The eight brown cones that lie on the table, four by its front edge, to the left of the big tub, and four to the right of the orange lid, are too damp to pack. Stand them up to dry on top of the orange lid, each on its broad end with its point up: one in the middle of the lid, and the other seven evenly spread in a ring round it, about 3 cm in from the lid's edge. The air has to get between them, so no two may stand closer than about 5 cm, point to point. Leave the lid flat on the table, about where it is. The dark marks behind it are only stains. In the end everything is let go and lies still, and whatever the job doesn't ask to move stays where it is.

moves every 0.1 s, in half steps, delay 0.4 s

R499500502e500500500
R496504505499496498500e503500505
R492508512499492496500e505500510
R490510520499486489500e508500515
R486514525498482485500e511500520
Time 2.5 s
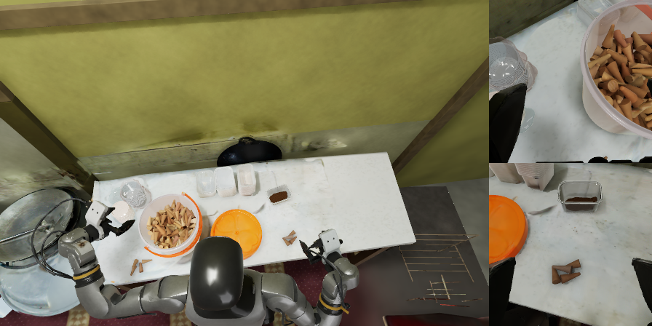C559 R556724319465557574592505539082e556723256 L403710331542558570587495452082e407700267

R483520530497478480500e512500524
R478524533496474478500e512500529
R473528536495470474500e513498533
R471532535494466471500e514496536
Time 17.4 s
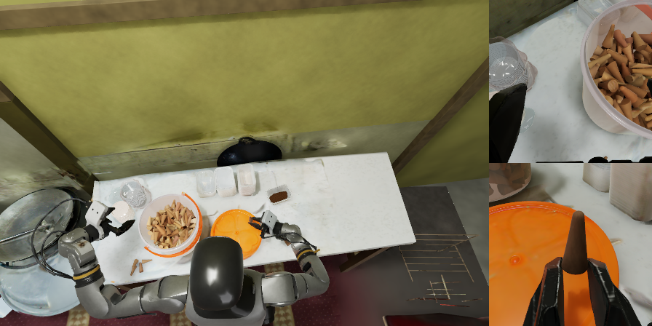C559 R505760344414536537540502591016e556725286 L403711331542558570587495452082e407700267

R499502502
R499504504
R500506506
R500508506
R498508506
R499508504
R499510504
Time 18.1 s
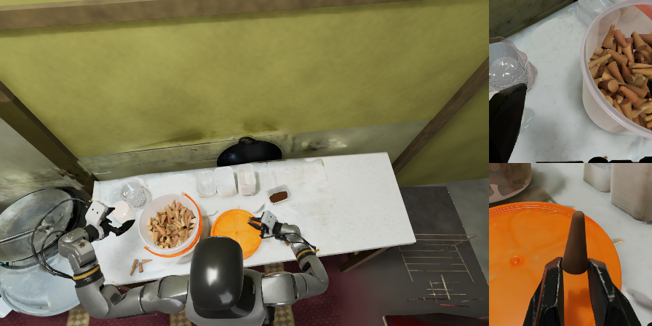C559 R504760344414536537540503591016e556725286 L403711331542558570587495452082e407700267

R499510504
R498510506
R500508506
R499508504
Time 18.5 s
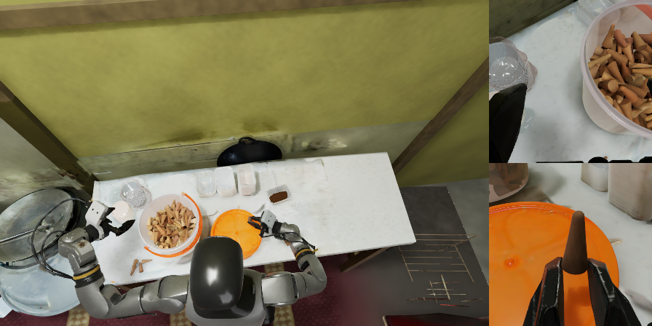C559 R504761346414535537541503591016e555726287 L403711331542558570587495452082e407700267

R499510504
R499508502
R501508502
R502508501
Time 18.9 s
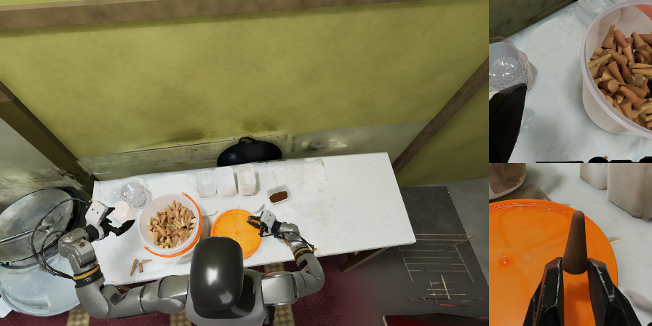C559 R504763347414535538541503591016e554727288 L403711331542558570587495452082e407700267

R500510500
R501510498
R501510498
R502510499
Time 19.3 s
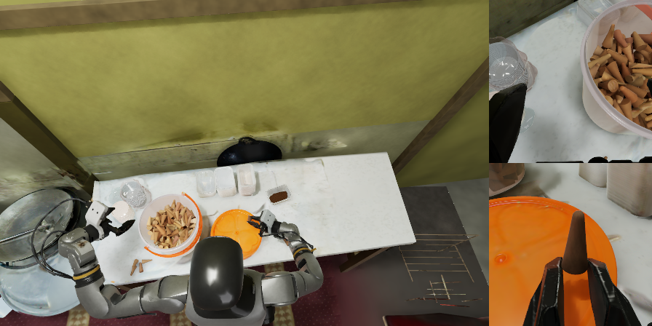C559 R504764347414535537541503591016e553727289 L403711331542558570587495452082e407700267

R501510498
R500510500
R501510498
R502510499
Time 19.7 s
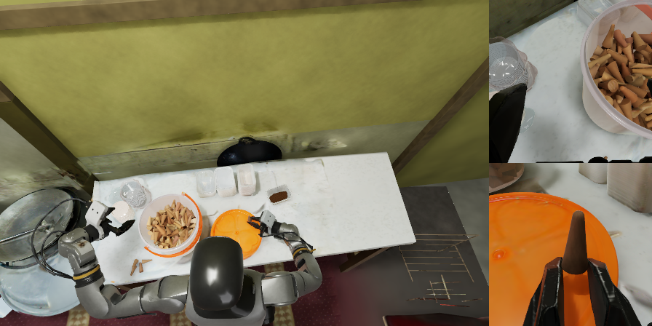C559 R504765347414535538541503591016e552728289 L403711331542558570587495452082e407700267

R502510499
R502510499
R501510498
R501512498
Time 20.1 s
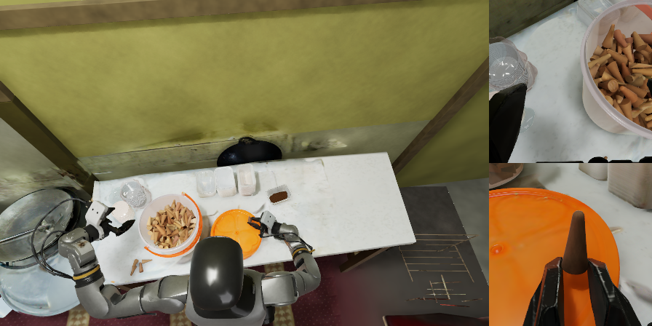C559 R504767347414535538541503591016e551728289 L403711331542558570587495452082e407700267

R503514497
R500500500500500500500
hold
hold
